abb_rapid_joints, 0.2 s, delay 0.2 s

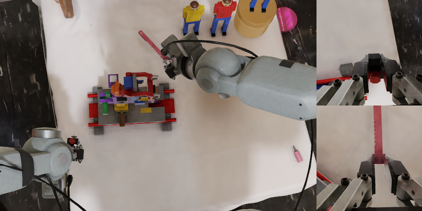R joints -16 50 -54 84 80 -30 24, 535 -104 56, 44 21 -87, 45 -89 1, 16. L joints -21 -48 109 -105 58 -9 36, 364 193 60, 23 -8 -97, 30 95 -1, 16. Camera 107 33 1359, 23 -6 -97, -25 -97 0
T_ROB_R: MoveAbsJ [-15.7,50.5,-54.0,83.7,79.6,-30.1,24.2], vmax, fine, tool0;
T_ROB_R: g_MoveTo 16.5;
T_ROB_L: MoveAbsJ [-21.1,-48.1,109.0,-105.2,58.1,-8.6,35.8], vmax, fine, tool0;
T_ROB_L: g_MoveTo 15.7;

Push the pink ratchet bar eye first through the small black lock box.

T_ROB_R: MoveAbsJ [-14.2,40.4,-61.8,95.1,65.2,-24.3,21.7], vmax, fine, tool0;
T_ROB_R: g_MoveTo 0.0;
T_ROB_L: MoveAbsJ [-20.2,-45.8,104.0,-101.9,43.8,-10.4,33.8], vmax, fine, tool0;
T_ROB_L: g_MoveTo 0.0;
